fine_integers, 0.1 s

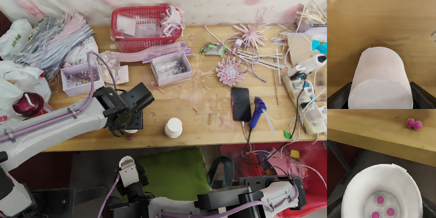R 105 114 -18, 81 31 -49, 34 -94 -3, 56. L 249 98 68, 15 1 -99, 0 -100 -1, 58. Camera 57 0 707, 35 -4 -94, -6 -100 3
10499,11403,-1839,-25172,-4135,-14599,5598,24900,9828,6823,-31241,80,-2432,5821

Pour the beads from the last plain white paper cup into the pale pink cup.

10818,10637,-3936,-25331,-4449,-14857,4980,24899,9855,6806,-31227,75,-2444,5102
